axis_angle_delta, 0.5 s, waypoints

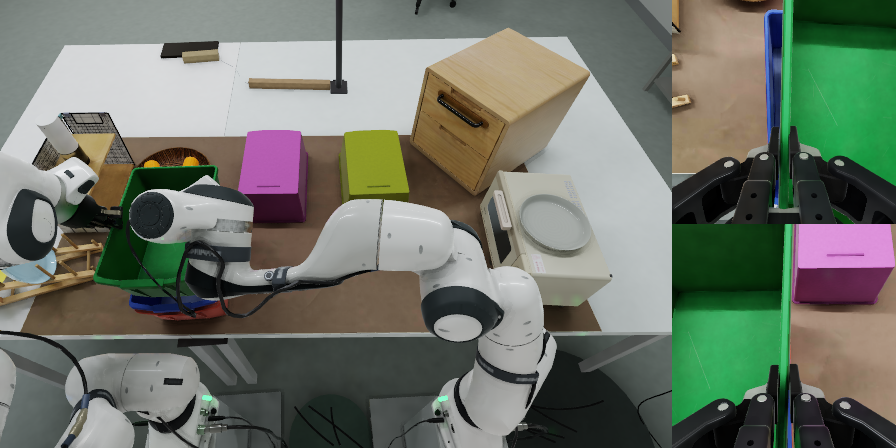R 336 270 330, 56 9 -83, 4 -100 -8, 10. L 326 482 324, 34 -10 -94, 3 -99 11, 10. Camera -192 -17 1078, 56 -1 -83, -2 -100 0

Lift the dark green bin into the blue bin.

right position: 0.8 0.9 -0.3; rotation: 0.22 0.22 0.95 1.4; gripper: 0.0
left position: 0.5 0.9 0.2; rotation: 0.64 -0.15 0.75 2.3; gripper: 0.0
